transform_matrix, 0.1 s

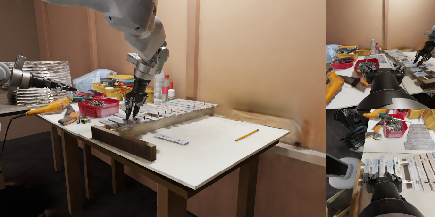R 516 -65 74, -2 43 -90, 100 5 0, 29. L 423 225 169, 95 -13 -27, -13 -99 -1, 102. Camera -57 -851 334, 67 70 -23, 72 -69 0
right matrix: -0.045 0.999 -0.024 0.516 0.901 0.051 0.431 -0.065 0.431 -0.002 -0.902 0.074; gripper: 0.029
left matrix: 0.265 -0.134 0.955 0.423 -0.042 -0.991 -0.127 0.225 0.963 -0.006 -0.268 0.169; gripper: 0.102

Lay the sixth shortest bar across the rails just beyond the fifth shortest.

right matrix: -0.048 0.999 -0.023 0.517 0.900 0.053 0.433 -0.064 0.433 0.000 -0.901 0.079; gripper: 0.016
